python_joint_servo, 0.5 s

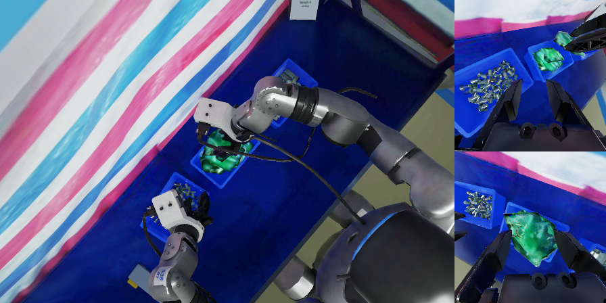R joints -82 -19 34 42 96 75 -34, 342 2 103, 21 34 -92, 42 -88 -23, 66. L joints -40 53 0 -2 -91 85 16, 292 131 106, 37 -55 -75, -37 -82 43, 37. Camera 236 95 890, 10 -10 -99, -72 -70 0
right.servo_j([-1.425, -0.334, 0.591, 0.729, 1.669, 1.316, -0.589])
right.gripper.move(0.066)
left.servo_j([-0.691, 0.917, 0.008, -0.037, -1.593, 1.491, 0.275])
left.gripper.move(0.037)

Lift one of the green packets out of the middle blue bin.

right.servo_j([-1.425, -0.332, 0.588, 0.716, 1.677, 1.321, -0.600])
right.gripper.move(0.026)
left.servo_j([-0.691, 0.915, 0.008, -0.038, -1.593, 1.491, 0.275])
left.gripper.move(0.036)
